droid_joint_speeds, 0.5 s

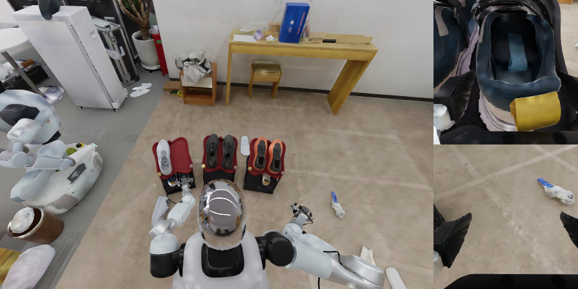R joints -119 23 37 114 77 29 53, 295 -596 329, 62 -63 -47, -71 -70 0, 93. L joints 32 -74 20 -44 -48 -20 -29, 688 253 169, 92 20 -32, 21 -98 0, 86. Camera -128 24 1557, 64 -4 -77, -7 -100 0

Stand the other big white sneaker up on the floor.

[0.00, 0.00, 0.00, 0.00, 0.00, 0.00, 0.00, 0.00, 0.28, 0.23, 0.03, -0.62, 0.07, 0.09, -0.31, 0.08]
